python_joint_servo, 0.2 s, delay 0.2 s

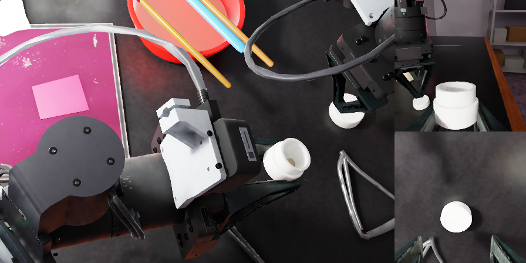R joints -7 104 73 -58 -1 -32, 326 -349 57, 1 1 -100, 43 -91 0, 58. L joints -60 132 65 66 23 0, 229 -223 114, 12 -99 -1, -99 -12 0, 31. Camera 3 3 713, 39 -25 -89, -15 -97 20
right.servo_j([-0.123, 1.817, 1.276, -1.016, -0.009, -0.562])
right.gripper.move(0.058)
left.servo_j([-1.053, 2.299, 1.135, 1.155, 0.393, 0.001])
left.gripper.move(0.031)

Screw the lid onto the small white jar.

right.servo_j([-0.122, 1.829, 1.234, -0.961, -0.006, -0.560])
left.servo_j([-1.053, 2.299, 1.137, 1.154, 0.392, -0.001])
left.gripper.move(0.019)
